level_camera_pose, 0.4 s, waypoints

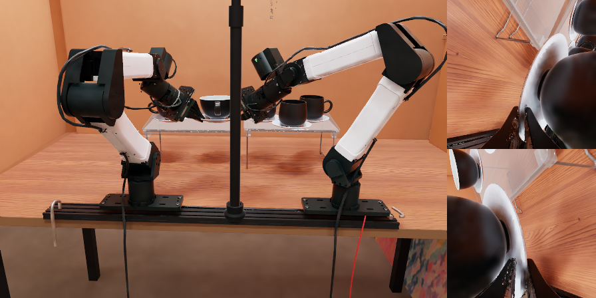R 31 231 1017, -65 57 49, 48 82 -31, 8. L -68 231 1014, 66 60 44, 46 -80 39, 7. Camera 443, 0 31 95, 100 0 0
R508558504435557549548582469008 L483558504566560544546420539007

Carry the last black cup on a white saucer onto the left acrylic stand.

R490560524435557550549582470000 L466557525567557548548418529000
